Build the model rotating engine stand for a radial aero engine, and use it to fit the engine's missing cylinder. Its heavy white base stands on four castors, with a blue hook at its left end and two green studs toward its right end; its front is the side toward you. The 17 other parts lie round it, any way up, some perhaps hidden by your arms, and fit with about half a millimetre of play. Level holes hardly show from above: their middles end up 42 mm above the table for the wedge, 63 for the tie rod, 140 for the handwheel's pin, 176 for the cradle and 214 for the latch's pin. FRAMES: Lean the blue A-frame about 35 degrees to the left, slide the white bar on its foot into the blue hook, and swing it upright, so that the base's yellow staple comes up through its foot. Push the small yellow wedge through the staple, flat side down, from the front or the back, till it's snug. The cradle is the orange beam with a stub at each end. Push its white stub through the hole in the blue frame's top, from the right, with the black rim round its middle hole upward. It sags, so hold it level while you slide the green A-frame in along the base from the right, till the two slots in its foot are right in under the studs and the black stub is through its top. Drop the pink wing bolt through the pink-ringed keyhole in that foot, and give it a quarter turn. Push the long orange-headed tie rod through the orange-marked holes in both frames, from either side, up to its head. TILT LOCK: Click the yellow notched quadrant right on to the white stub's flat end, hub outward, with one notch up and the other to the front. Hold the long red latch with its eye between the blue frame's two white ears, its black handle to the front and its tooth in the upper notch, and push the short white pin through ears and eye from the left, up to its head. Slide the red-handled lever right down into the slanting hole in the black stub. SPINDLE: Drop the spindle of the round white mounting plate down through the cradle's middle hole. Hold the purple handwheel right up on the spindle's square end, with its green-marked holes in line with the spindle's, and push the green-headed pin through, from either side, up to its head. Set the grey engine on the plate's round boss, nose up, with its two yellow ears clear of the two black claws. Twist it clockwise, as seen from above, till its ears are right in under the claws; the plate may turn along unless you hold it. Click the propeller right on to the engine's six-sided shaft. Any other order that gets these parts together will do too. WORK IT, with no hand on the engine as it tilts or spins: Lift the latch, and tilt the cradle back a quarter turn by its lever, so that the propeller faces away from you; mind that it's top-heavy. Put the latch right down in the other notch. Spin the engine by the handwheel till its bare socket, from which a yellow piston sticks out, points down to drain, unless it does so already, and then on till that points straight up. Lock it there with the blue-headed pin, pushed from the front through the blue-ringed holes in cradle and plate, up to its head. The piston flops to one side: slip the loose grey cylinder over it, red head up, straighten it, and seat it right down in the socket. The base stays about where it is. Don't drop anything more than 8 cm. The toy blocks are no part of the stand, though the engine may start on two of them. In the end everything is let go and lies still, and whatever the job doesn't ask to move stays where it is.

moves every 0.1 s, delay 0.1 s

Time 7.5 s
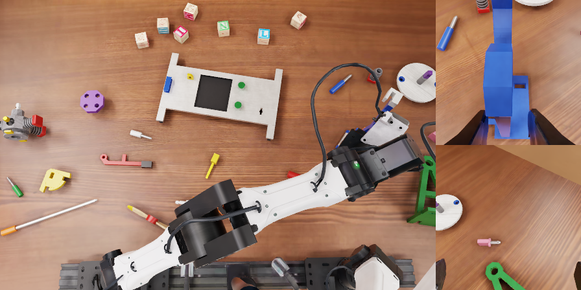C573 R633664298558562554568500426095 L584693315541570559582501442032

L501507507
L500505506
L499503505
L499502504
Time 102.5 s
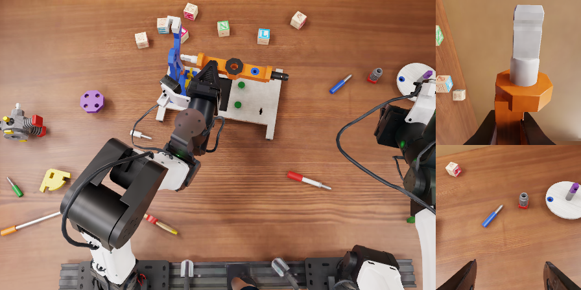C573 R592669322514564576597505478050 L498678354521499598500400499016

R517483497501506494500 L494502502
R512484501502504495500 L494502503
R508485503502503497500 L495502502
R506485504503502497500 L497501501
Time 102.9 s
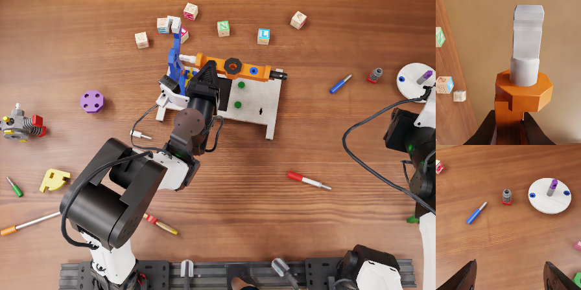C573 R595668320518565574597502475050 L497679354520500598500400500016

R506485504503502497500
R506486504503502497500
R505489504502502498500
R504494502
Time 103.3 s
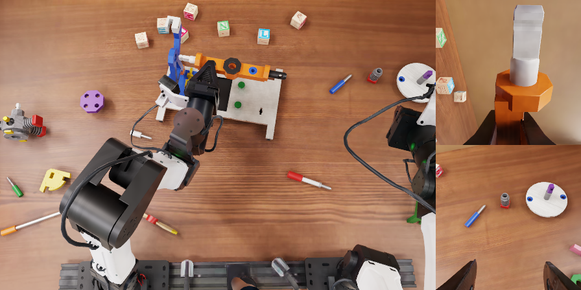C573 R596665321520563575597500474050 L497679354520500598499400500016

R502498502
hold
hold
hold
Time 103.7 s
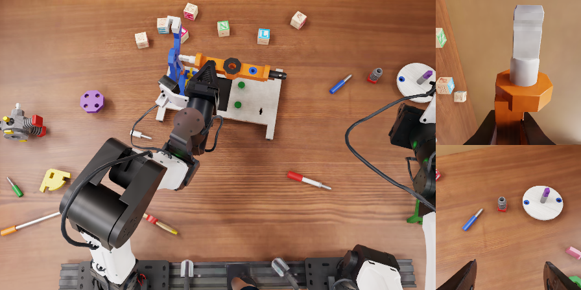C573 R596665321521563575596500473050 L497679354520500598499400501016

hold
hold
L499500500500498500490
L498499500500497500490
L497500501
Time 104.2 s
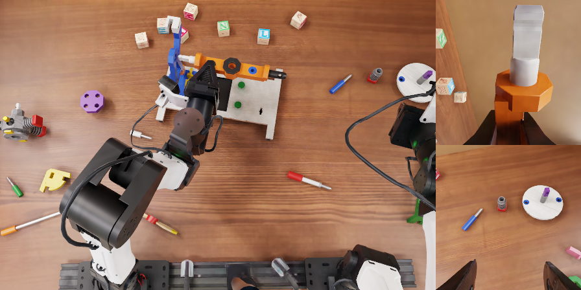C573 R596665321521563575596500473050 L496679354518501598500400501016

L497499501
L497499501
L496499501
L495500501
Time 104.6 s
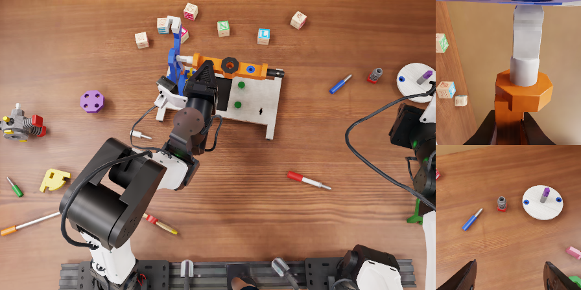C573 R596665321521563575596500473050 L495679355517501599500400501016

L496500500501499500490
L496499500
L494499501500499500490
L494500501
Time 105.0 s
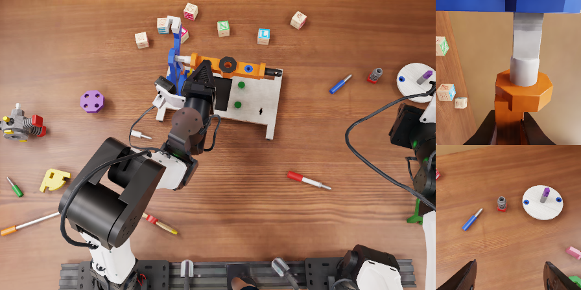C573 R596665321521563575596500473050 L495679355516501599500400501016

L493500501500498499490
L493500501
L493500501
L493500501
L493500501
L494500501
L495500501
L498500500
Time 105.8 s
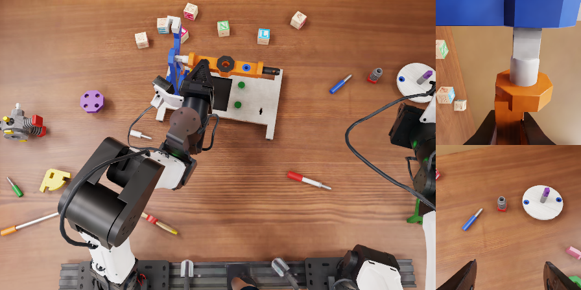C573 R596665321521563575596500473050 L492679355514500599499400500016

L502500499
L502500499
L502500499
L502500499
L502500499
L502500499
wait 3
L498500500
L496500500500501500490
L494500501
L494501501
L491501502
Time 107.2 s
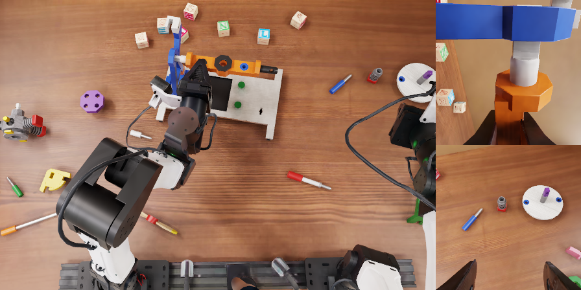C573 R596665321521563575596500473050 L492679355514500599499400500016

L489501502
L488501502
L489502502
L490502502
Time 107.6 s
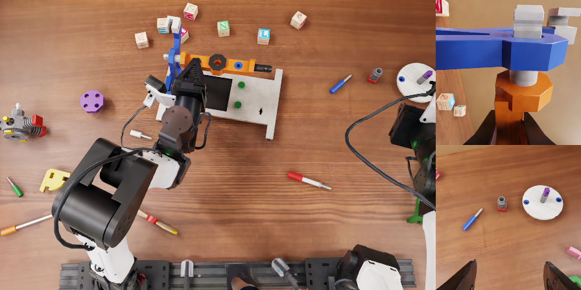C573 R596665321521563575596500473050 L489679356515500599498400501016

L491502502
L489502503
L486501503
L485501504
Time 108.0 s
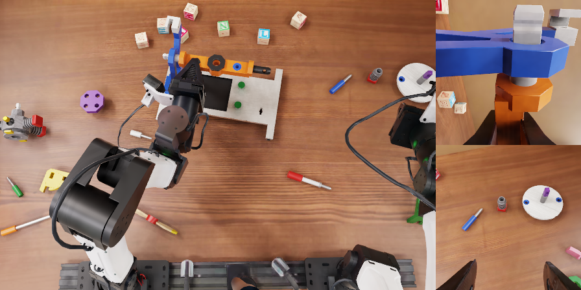C573 R596665321521563575596500473050 L487679356515500599498400501016

L492502502
L495502501
L495502501
L495502501
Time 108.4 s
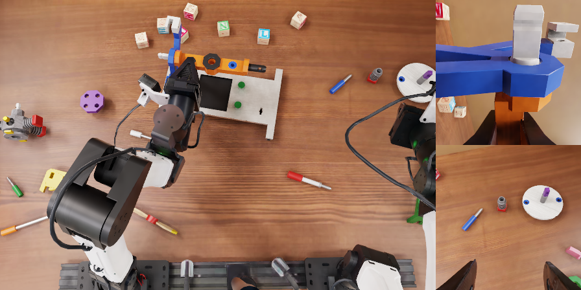C573 R596665321521563575596500473050 L486679356515500599498400501016

L495502501
L495501501
L495502501
L496502501
L496502502
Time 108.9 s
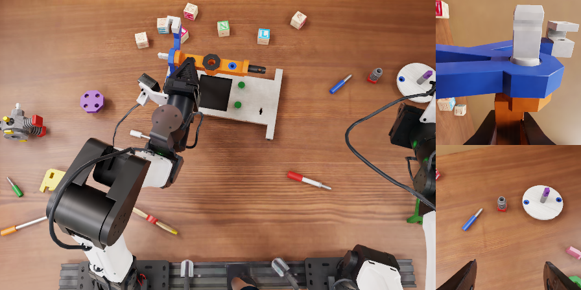C573 R596665321521563575596500473050 L486679356517500598498400500016

L496501502
L496501502
L496501501
L496501501
L497501501
L497501501
L496501501
L497501501
L497501501
L497501501
L497501501
L497501501
L497501501
L497501501
L497501501
L498501501
L498501501
R507506500494501498500 L501501500500500500490
R514513500488501497500 L505501499500501500490
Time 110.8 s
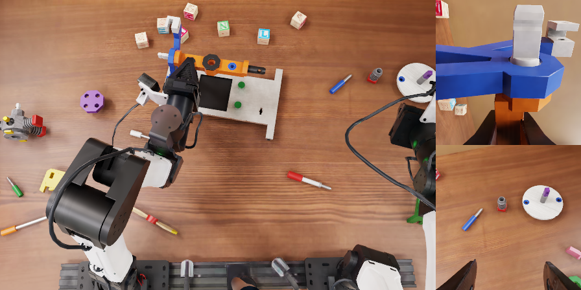C573 R596665321521563574596500473050 L486679356518500598498400500016

R527525497477501495495 L505501499
R538533494469501493495 L505501499
R544537490463498492495 L504501499
R546537486459495493500 L504501499
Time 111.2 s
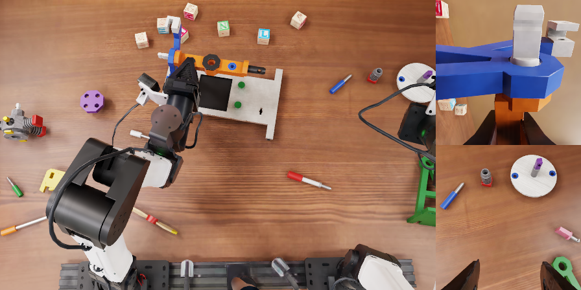C573 R605676320522584550596491472044 L486679356518500598498400500016

R546535481458492496500 L505501499
R546534478458489498500 L504501499
R544533472458486503495 L504501499
R542533468458484507495 L504500499
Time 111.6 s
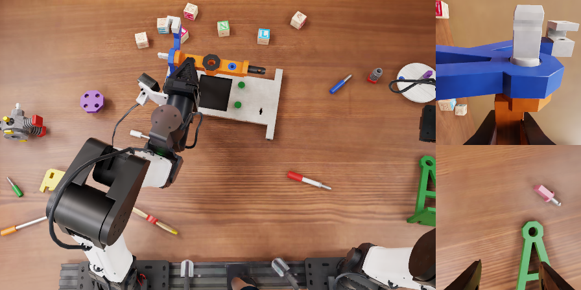C573 R620689312515599500598485487040 L486679356517500598499400500016

R538532467462483510500 L504501499
R535532466465483513500 L504500499
R527529467472485513500 L504501499
R522528470477486512500 L503500499
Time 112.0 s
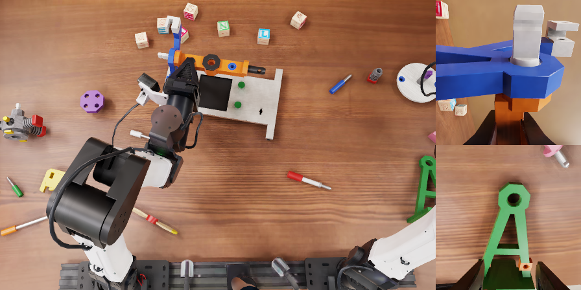C573 R630699304503595468600497500038 L486679356517500598499400500016

R513521476485489508500 L503500500
R509517482491491505500 L503500500
R505509487494493503500 L503500500
R502507489495495503500 L503500500
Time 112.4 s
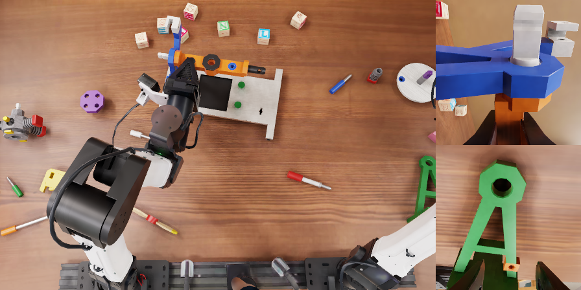C573 R633704300500592460600502507038 L486679356517500599499400500016

R500507490495496502500 L503500500
R499507490495497502500 L503500500
R499507490495497502500 L503500500
R499507490495497502500 L503500500
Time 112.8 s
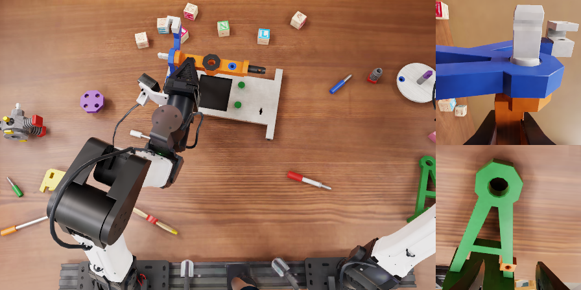C573 R633704300501591459600503508038 L486679356517500599499400500016

R499506491496498502500 L503500500
R499504493497499502500 L503500500
R499502496 L503500499
R499501498 L502500499
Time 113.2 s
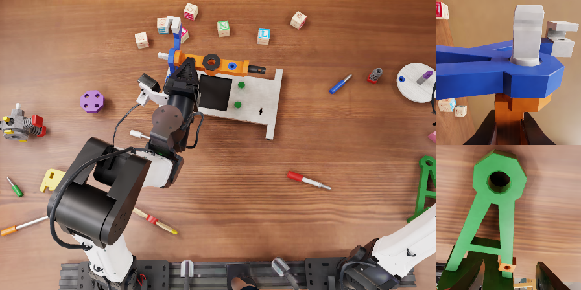C573 R634706298500590456599504510038 L486679356517500599499400500016

L502500500
L502500500
L502500500
L502500500
R499508495 L502500500
R498515491 L502500500
R499516489 L502500500
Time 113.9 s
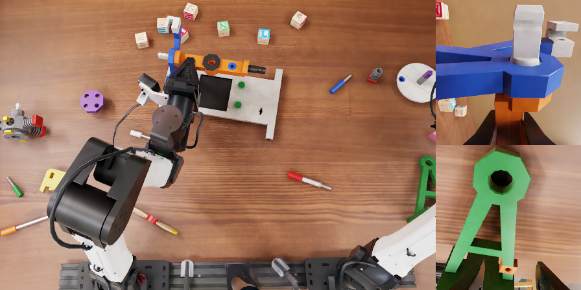C573 R633709296499589455599505509038 L486679356517500599499400500016

R500512491 L502500500
R501508494 L502500500
R502506496
R502504497
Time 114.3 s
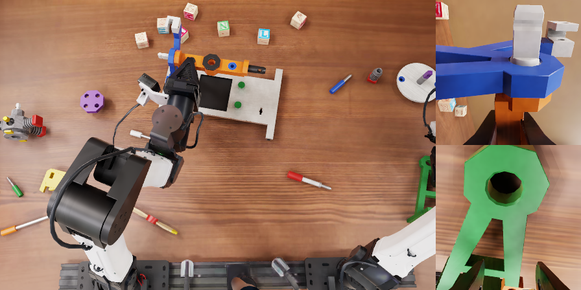C573 R632714293498589454599507509038 L486679356517500599499400500016

R502501498
R502501498
R503501499
R503502498
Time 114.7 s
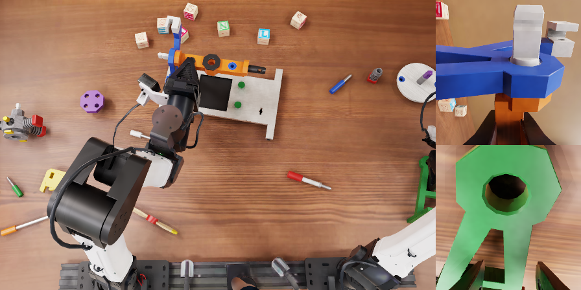C573 R632717291498589454599507509038 L486679356517500599499400500016

R503500499
R503498500
R503497501
R503496502
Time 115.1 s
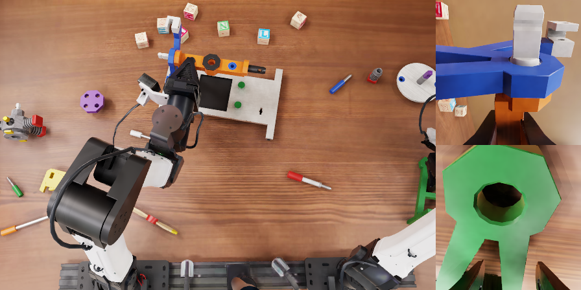C573 R632718291498589455599507509038 L486679356517500599498400500016

R503496502
R503496502
R502496502
R502496501
R502496501
R501496502
R501496502
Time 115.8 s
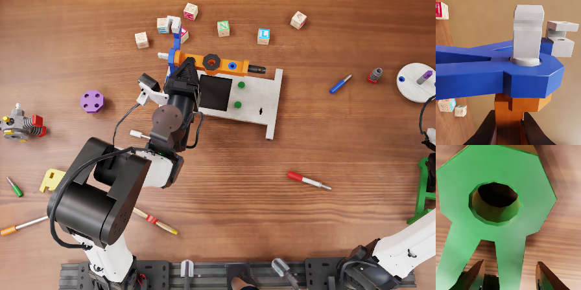C573 R633717291499589455599506509038 L486679356517500599498400500016

R500497501
R500499501
hold
hold
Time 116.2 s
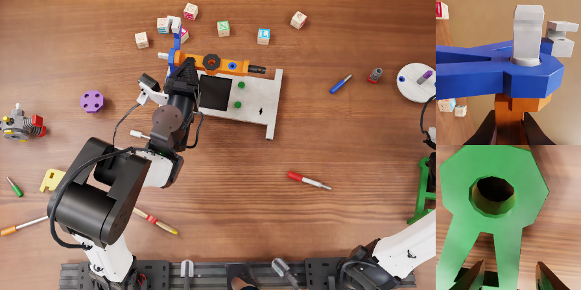C573 R633717291500590456599505509038 L486679356517500599498400500016

hold
R500500500499500500462
R500500500499500500462
R500500500499500500487
R500500501500500500487
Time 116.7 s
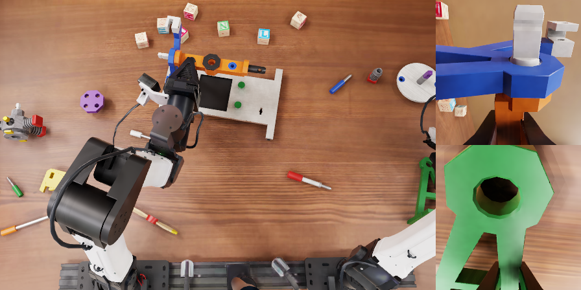C573 R633717291500590456599505509014 L486679356517500599498400500016

R500500501500500500487
R500489500
R499478499499500501490
R501473501
R505472506503500498490
R505480507503500497490
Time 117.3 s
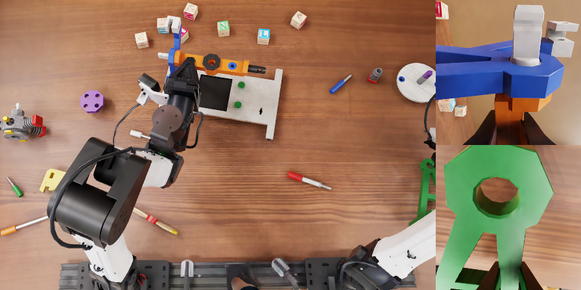C573 R632711290497588453599508509014 L486679356517500599498400500016

R503487505502500498490
R503493503
R503494503
R503494503
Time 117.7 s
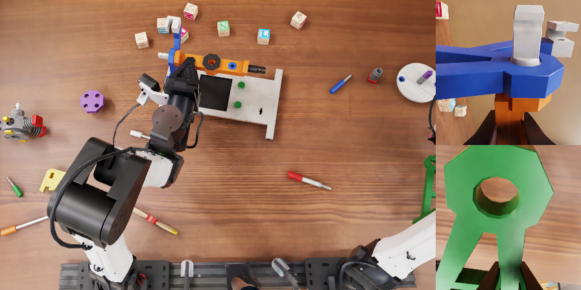C573 R632710290498589454599507509014 L486679356517500599498400500016

R503494503
R502495502
R501496501
R501497501
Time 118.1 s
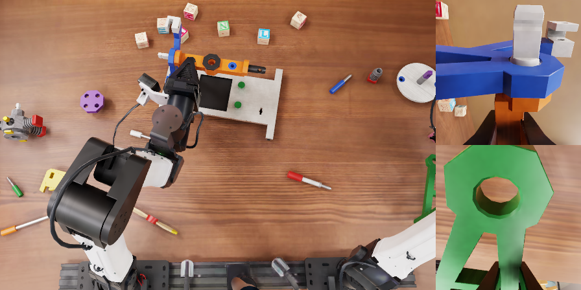C573 R633709291498589454599506509014 L486679356517500599498400500016

R501498501
hold
hold
hold
